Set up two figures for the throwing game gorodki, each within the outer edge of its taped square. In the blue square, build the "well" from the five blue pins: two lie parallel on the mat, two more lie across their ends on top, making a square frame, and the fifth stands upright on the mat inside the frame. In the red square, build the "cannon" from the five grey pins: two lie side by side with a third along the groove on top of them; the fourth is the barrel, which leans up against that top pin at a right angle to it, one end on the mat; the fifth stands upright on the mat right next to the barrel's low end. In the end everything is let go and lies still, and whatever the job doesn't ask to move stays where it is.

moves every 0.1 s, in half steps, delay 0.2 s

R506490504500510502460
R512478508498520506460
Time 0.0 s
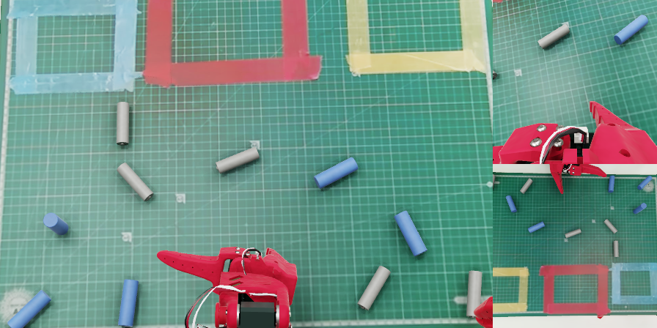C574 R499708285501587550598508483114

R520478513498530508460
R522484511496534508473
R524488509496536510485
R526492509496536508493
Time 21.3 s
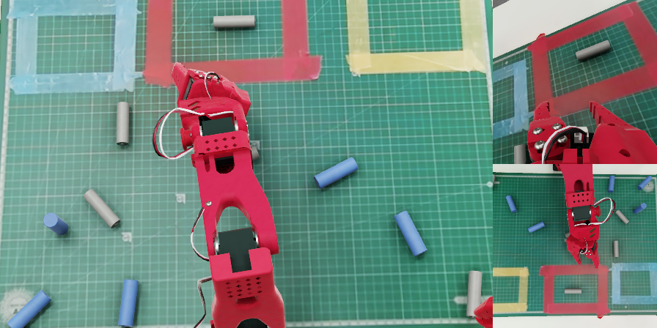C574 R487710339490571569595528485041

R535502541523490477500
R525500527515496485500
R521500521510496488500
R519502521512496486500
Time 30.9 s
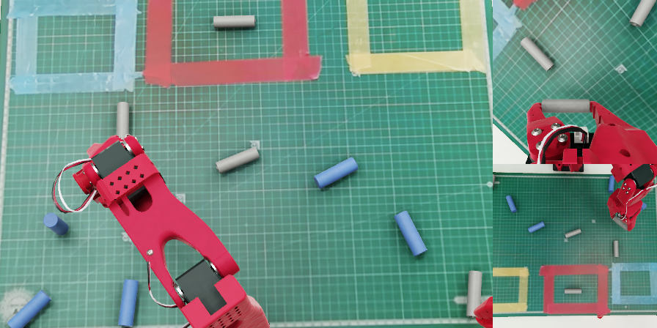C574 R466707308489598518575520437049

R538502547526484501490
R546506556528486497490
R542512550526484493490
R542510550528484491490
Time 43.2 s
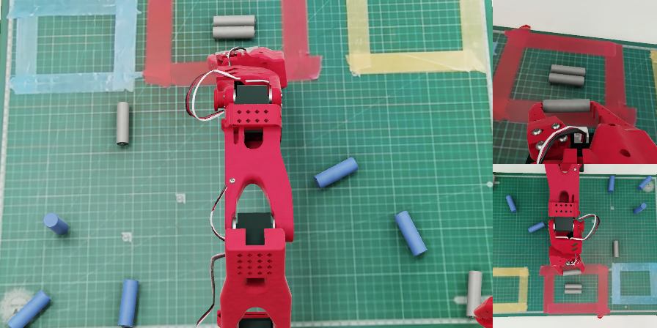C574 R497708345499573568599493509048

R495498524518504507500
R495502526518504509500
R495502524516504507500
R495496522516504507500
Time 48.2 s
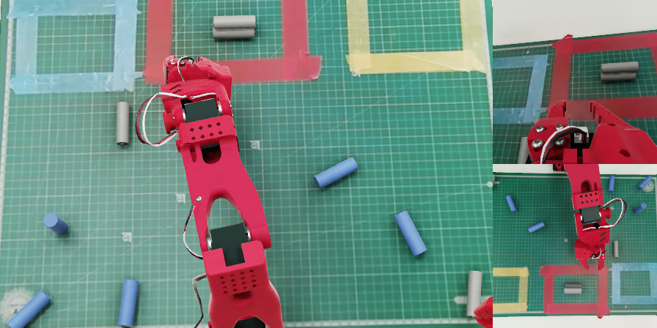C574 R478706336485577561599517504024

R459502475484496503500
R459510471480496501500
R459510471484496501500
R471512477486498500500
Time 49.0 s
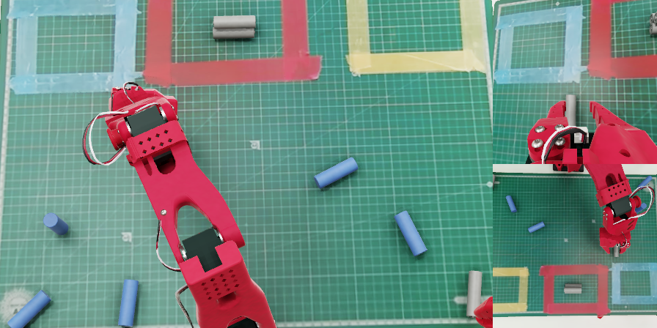C574 R464709326479588544598521504024

R486510492494500500500
R486510492494500500500
R486506492
R488506494496498500500
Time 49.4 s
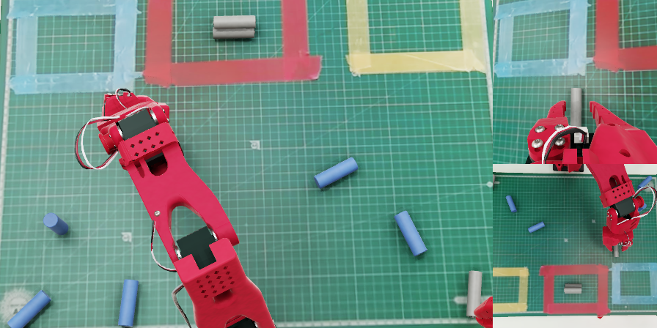C574 R462711324479589540598521504024

R490506494
R494502498
R496498500
R494496500
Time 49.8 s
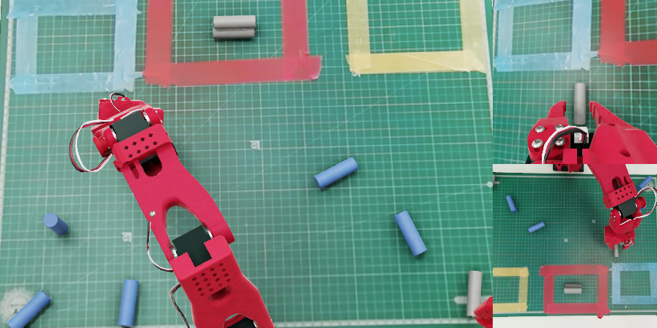C574 R461712323479590538598520504024

R494496500
R496498500
hold
hold
R498504500492500496500
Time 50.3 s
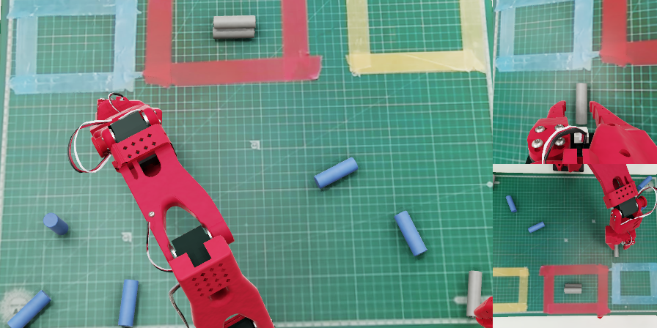C574 R460712323479590538598521504024

R500508500482500489500
R500510500480500489500
R498514500482500489500
R500520500490500494500
R500524502
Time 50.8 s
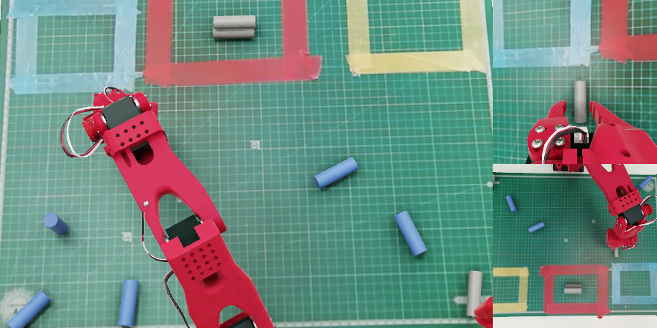C574 R461714323486596525599513502024

R500520500
R502514498
R498508498
R496504498
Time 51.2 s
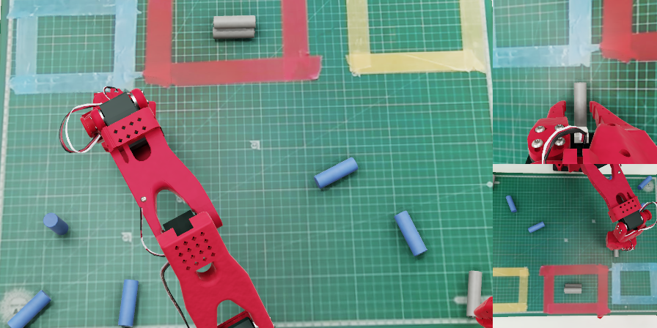C574 R460717324486596525599514502024

R496500498500498500483
R498498500500498500483
R500500500500500500489
R500500500500500500495
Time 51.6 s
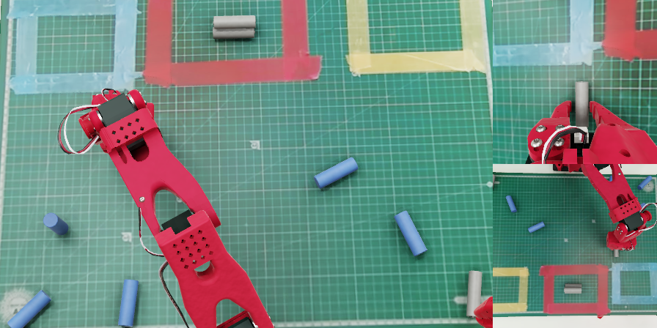C574 R460717323487596524599513502013

R502500500500500500495
R502502500500500500495
R506492502502498500490
R512480506
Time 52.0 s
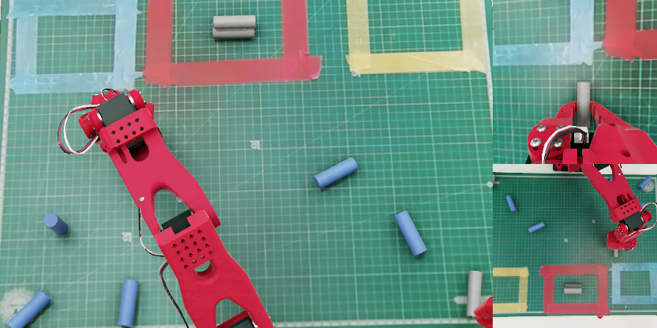C574 R460717323487596524599513502013

R527470521514502504490
R537460537528502509490
R553470542532504507490
R555482540532504503490
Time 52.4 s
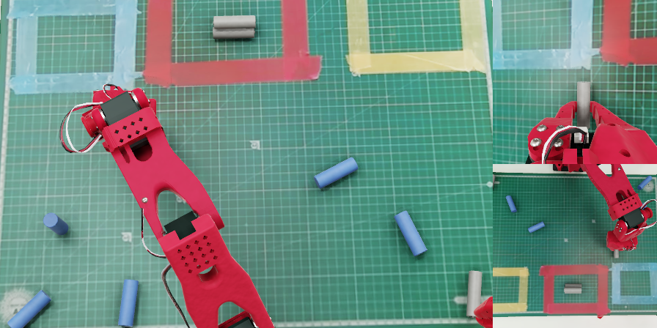C574 R463712327483593534599517503013

R559488538532504501490
R559490538532504499490
R557494536532504495490
R557494538532504495490
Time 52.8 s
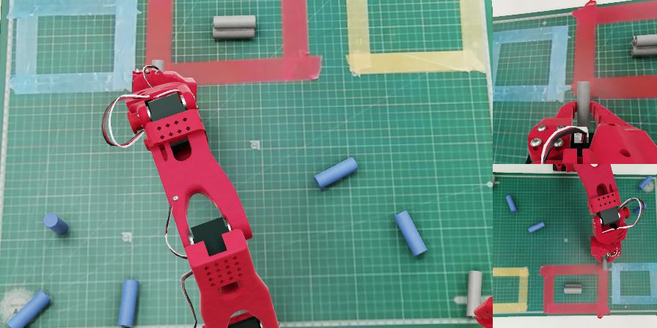C574 R473708335482581555598518506013

R557502536530504493490
R553510532526506491490
R535512517514504493490
R529512515510502492490
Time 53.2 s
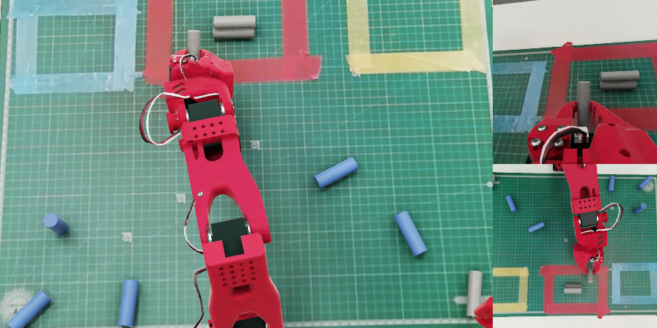C574 R482706343486565575599513507013

R531510517514502493490
R533510517514504495490
R526508513512504494490
R522508509508502494490
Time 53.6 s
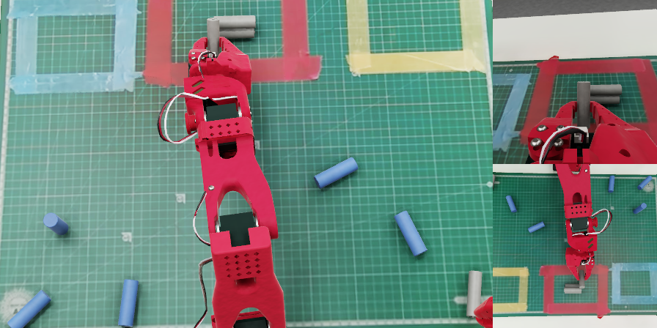C574 R487707347490558581599509507013

R520508507506502496490
R520510507506504496490
R520510509508502496490
R520506511508502494490
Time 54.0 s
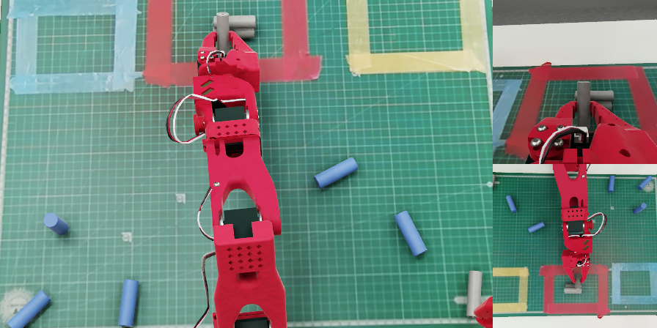C574 R489709348491553584600506506013

R516504507504502496490
R512500504
R508496504
R508498502
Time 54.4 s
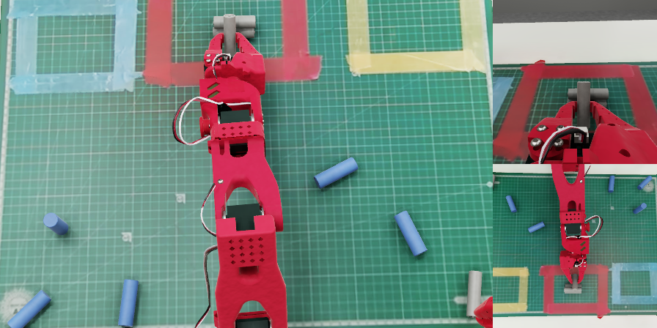C574 R490711349493552585600505506013

R510496502
R510496502
R506498502
hold
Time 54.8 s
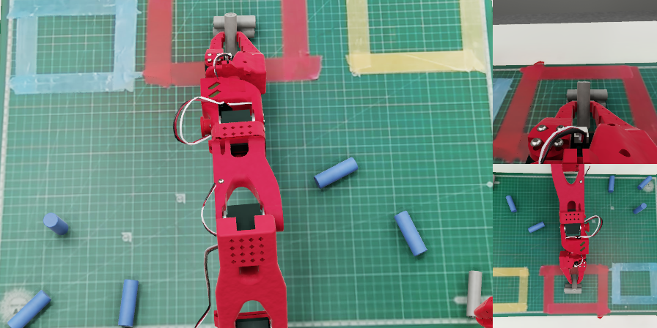C574 R491711349493552585600504505013

R504498502
hold
hold
hold
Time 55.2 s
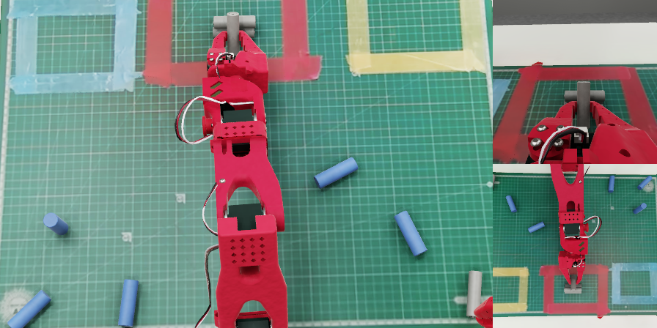C574 R492710349494551586600504505013

hold
R500506500
R502510500
R500510500
R496508502
R496506502
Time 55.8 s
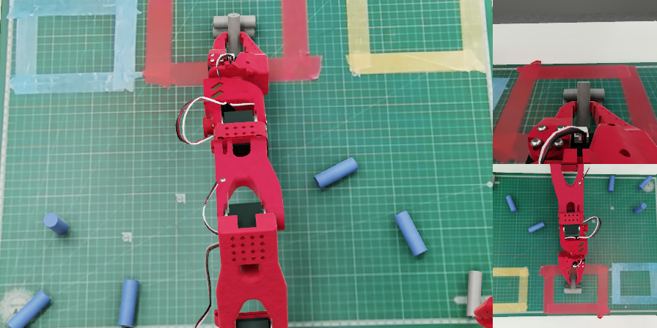C574 R492712349494552585600504505013

R498506500
R498504500
hold
R496500500500500502514
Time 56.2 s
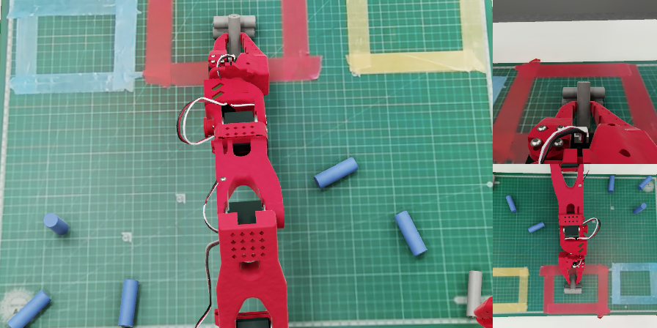C574 R492713350494551586600504505013

R496500498
R498500498498500500509
hold
hold
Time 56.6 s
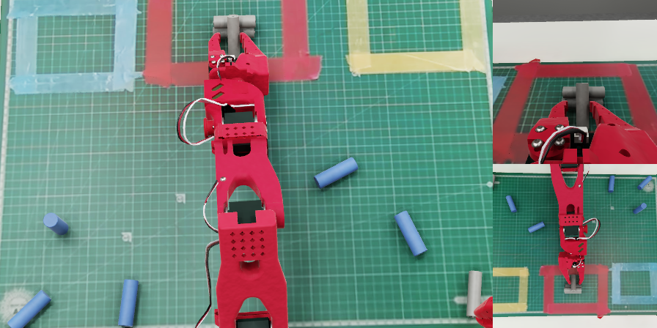C574 R492713350494551586600504505024

hold
hold
R504500498
R508500498498502500500
R508482488
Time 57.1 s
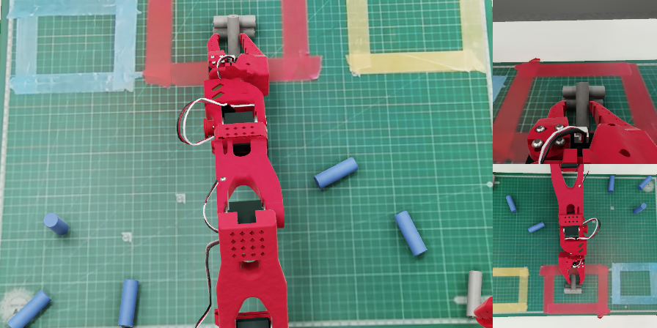C574 R492713350494552585600504505024

R507464478
R515468473498510508500
R525484471491516516500
R537492465489524522500
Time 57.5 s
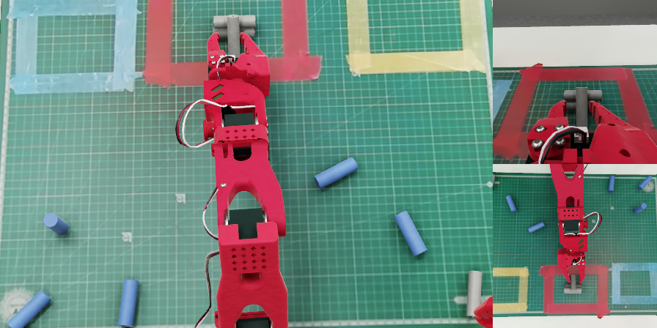C574 R493707346494552585600504504024

R539492459491528524500
R540500455489530524500
R540500457491530524500
R539502459491530524500
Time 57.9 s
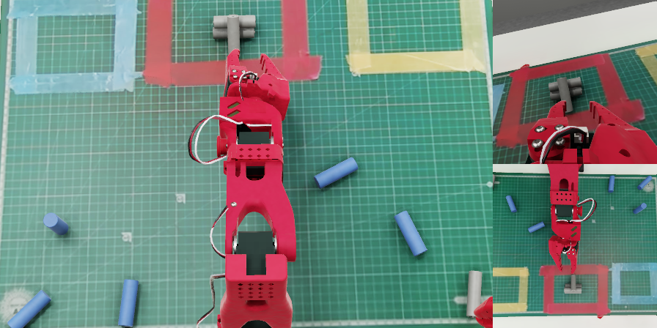C574 R500705339501557583597520485024

R539502459491530524500
R537502459493532522500
R536504457493532522500
R536506457493532522500
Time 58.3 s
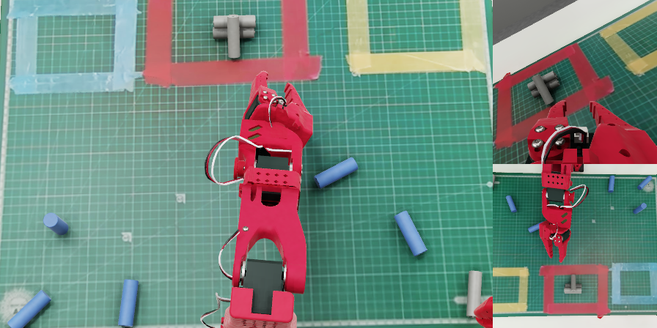C574 R507705331509561579587534464024

R535504461493532522500
R535504461495534522500
R533502461497534520500
R531506461495532520500
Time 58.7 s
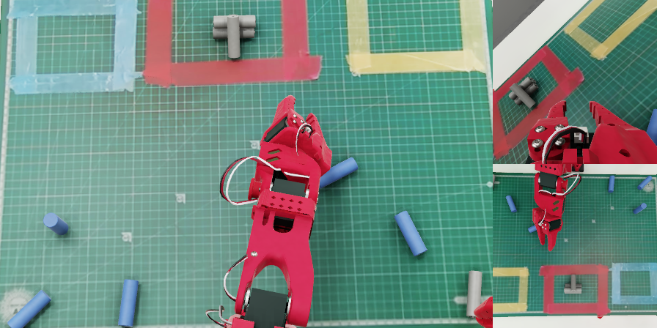C574 R514705323516565574570545445024

R533506463495534520500
R533506463497534520500
R531504463499534518500
R529504463499534518500
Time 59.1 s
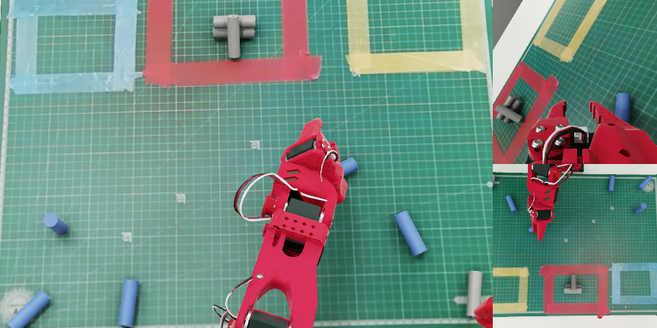C574 R521705316524569568548552430024

R529504463499536518500
R529506463499536518500
R529506465499536518500
R529506465499536518500
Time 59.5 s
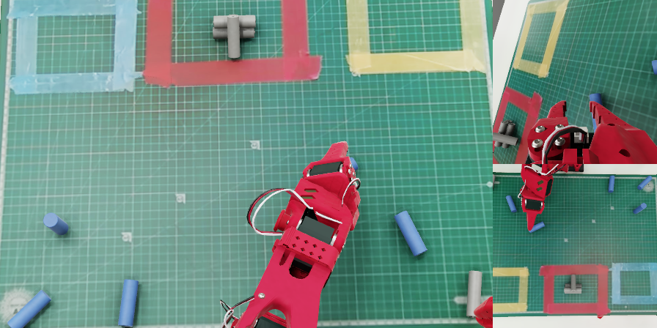C574 R527705309531572562523557421024

R527506467501536516500
R527506467501536516500
R527506465501536516500
R527502469504536514500
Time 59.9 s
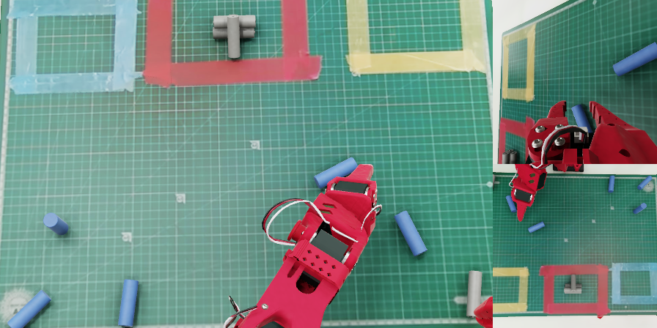C574 R533706303537576554496559419024

R529498471505536514500
R527502469504536514500
R525508467503536516500
R527506469504538514500
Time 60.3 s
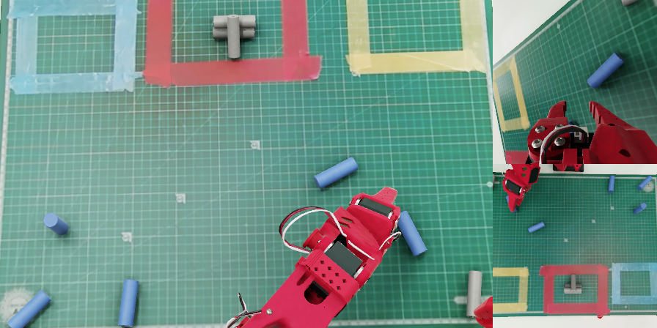C574 R538707296541579545470558425024

R527504471506536512500
R529500471506536510500
R527502471506538512500
R527502471508538512500
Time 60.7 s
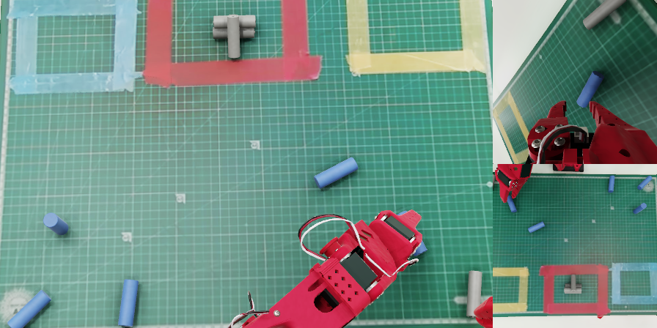C574 R543708290545581537447558438024

R527502469506538510500
R529502469506538510500
R529502471506538510500
R527502469508538510500
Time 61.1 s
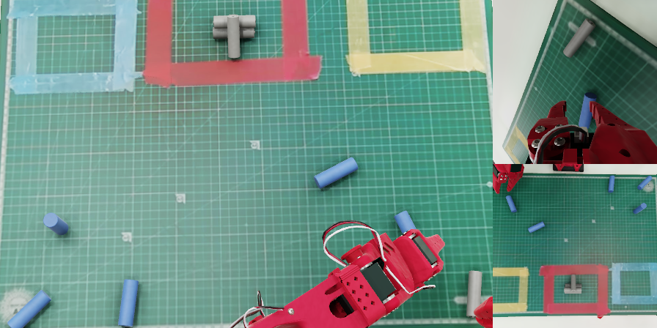C574 R549708284547584528428555457024

R527504469508538510500
R529504469508536510500
R529504471508536508500
R517502481506522504500
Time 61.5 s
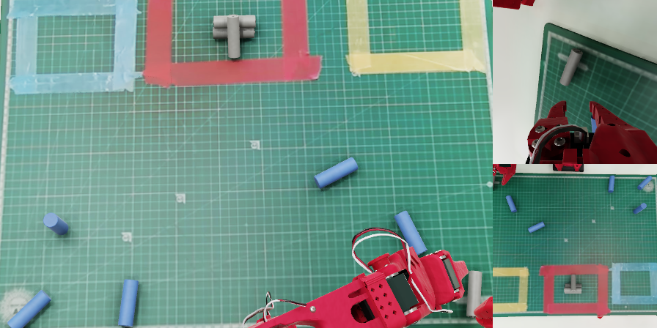C574 R554709278546586520416550480024

R513502484504518504500
R517502483504522504500
R519502483504522504500
R513502484504518504500
